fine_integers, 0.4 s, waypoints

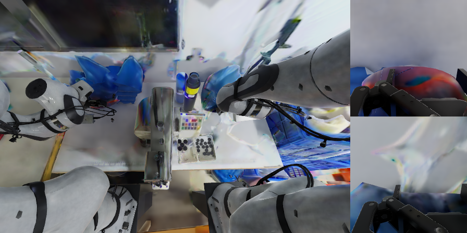R 420 -308 71, 9 2 -100, -14 99 1, 88. L 480 416 70, 39 1 -92, 0 100 0, 88. Camera 70 1 718, 46 -3 -89, -3 -100 2
41961,-30838,7128,-2207,30442,222,8780,47984,41551,6975,-42,27445,65,8774

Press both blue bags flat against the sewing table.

42829,-30945,13311,-1410,30378,245,8780,48629,41620,7784,-76,27490,21,8776
